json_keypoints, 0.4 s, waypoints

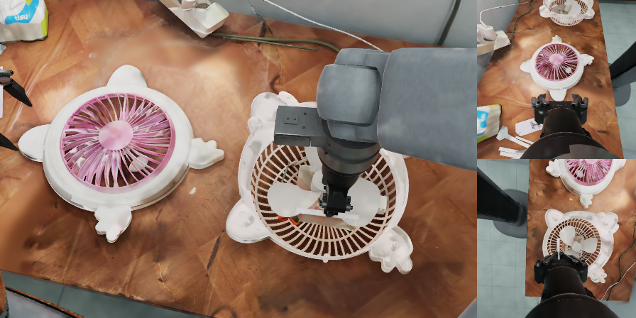R 429 -130 121, 1 0 -100, 97 26 0, 6. L 409 393 59, 13 -41 -90, -96 -29 0, 86. Camera 16 -161 986, 45 19 -87, 39 -92 0
{"right": {"points": [427.9, -130.2, 241.0, 416.1, -133.7, 120.9, 441.0, -127.0, 121.0]}, "left": {"points": [393.7, 442.1, 167.7, 358.0, 377.9, 59.0, 459.6, 408.3, 59.4]}}

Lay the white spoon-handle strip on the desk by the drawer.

{"right": {"points": [420.4, -142.6, 241.4, 410.7, -145.5, 121.4, 429.9, -139.8, 121.4]}, "left": {"points": [393.8, 442.2, 167.7, 358.3, 378.0, 59.0, 459.5, 408.3, 59.4]}}
